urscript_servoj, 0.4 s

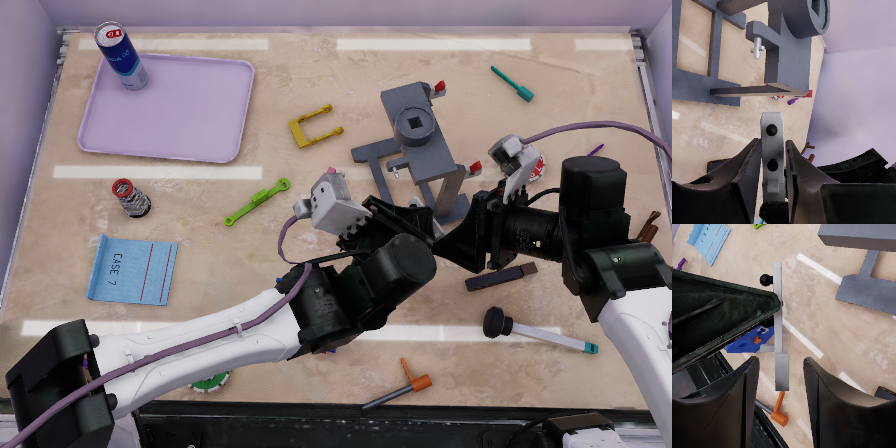R joints 9 68 52 -27 -45 4, 267 -141 190, 40 78 -49, 56 -63 -54, 36. L joints -65 99 73 -8 -43 -88, 295 -97 200, 88 -24 -41, 25 -51 82, 18. Camera 1 -10 907, 37 3 -93, 2 -100 -2
servoj([0.1600, 1.1857, 0.9062, -0.4788, -0.7894, 0.0685]) # right
rq_move(148) # right
servoj([-1.1404, 1.7306, 1.2796, -0.1378, -0.7530, -1.5438]) # left
rq_move(202) # left

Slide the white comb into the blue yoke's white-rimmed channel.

servoj([0.1580, 1.1954, 0.9158, -0.4920, -0.7970, 0.0603]) # right
rq_move(255) # right
servoj([-1.1396, 1.7318, 1.2835, -0.1422, -0.7505, -1.5432]) # left
rq_move(255) # left
